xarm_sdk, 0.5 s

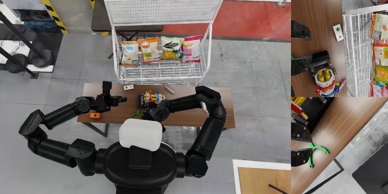R 312 11 104, 24 24 -94, -71 70 0, 14. L 413 155 184, 44 -37 -82, -23 -93 30, 34. Camera 4 -26 1327, 35 2 -94, 5 -100 -1
right.set_servo_cartesian([312.3, 10.8, 103.8, -179.8, 19.6, -134.6])
right.set_gripper_position(119)
left.set_servo_cartesian([412.8, 155.3, 184.0, 160.1, -29.8, -3.8])
left.set_gripper_position(288)

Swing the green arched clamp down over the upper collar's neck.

right.set_servo_cartesian([271.8, -41.9, 150.3, -180.0, 19.6, -134.3])
right.set_gripper_position(123)
left.set_servo_cartesian([410.2, 142.3, 183.1, 163.2, -32.0, -18.7])
left.set_gripper_position(290)
